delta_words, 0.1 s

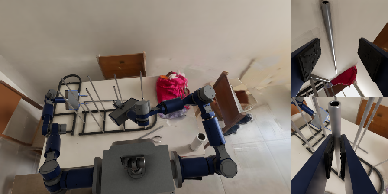R -193 823 473, -55 58 60, 74 1 67, 9. L -529 1182 738, 56 70 44, -3 -51 86, 55. Camera 1228, -2 84 54, 100 3 0

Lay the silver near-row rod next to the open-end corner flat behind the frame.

R right 0 close 9 L up 11 near 1 tipleft 1 open 6
